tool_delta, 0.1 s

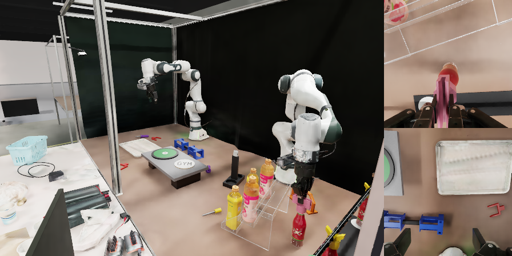R -328 306 1812, 10 99 12, -61 -3 79, 87. L 455 533 771, 3 100 -8, 81 2 59, 17. Camera 755, 0 28 96, 100 0 0

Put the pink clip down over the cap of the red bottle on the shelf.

R500500500500500500499 L493502504499506500483
